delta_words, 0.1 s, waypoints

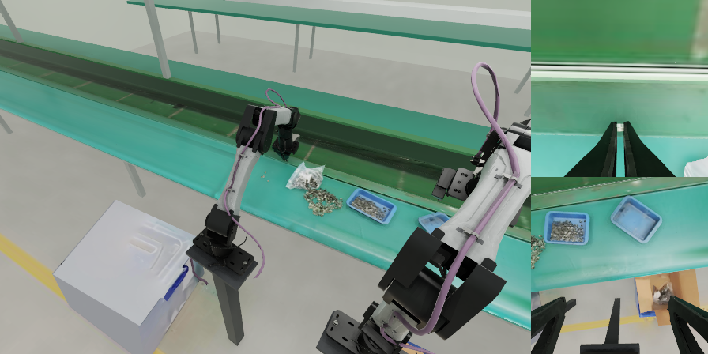R 440 429 392, 26 88 40, 81 2 -58, 90. L 94 714 925, 8 98 17, 90 0 -44, 6. Camera 736, 0 67 75, 100 0 0

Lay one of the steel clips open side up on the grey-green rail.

L right 4 up 4 away 8 tipaway 2 cw 1 tipright 1 close 4
